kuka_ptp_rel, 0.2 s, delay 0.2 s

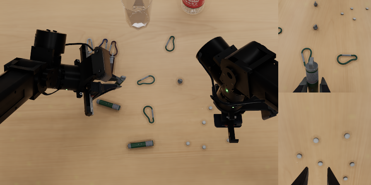R joints 33 93 66 -62 1 124, 235 -154 67, -3 0 -100, -100 3 3, 19. L joints -13 97 54 -17 52 56, 317 90 79, 9 -83 -54, -99 -11 0, 13. Camera 0 2 864, 35 4 -94, -2 -100 -5

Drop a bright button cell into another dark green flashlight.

R: PTP_REL {A1 0.19, A2 1.27, A3 -1.80, A4 3.29, A5 0.03, A6 0.27}
R: GRIP(20.3)
L: PTP_REL {A1 -1.89, A2 5.75, A3 12.71, A4 -13.45, A5 -16.16, A6 -14.99}
L: GRIP(0.0)
